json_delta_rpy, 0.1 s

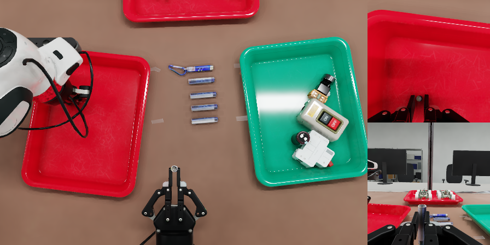R 306 15 119, 100 -2 0, -2 -100 1, 13. L 485 263 17, -1 -1 -100, -1 -100 1, 18. Camera 307 -18 865, 14 2 -99, -2 -100 -2

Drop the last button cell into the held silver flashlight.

{"right": {"grip": 0.00}, "left": {"grip": 0.02}}
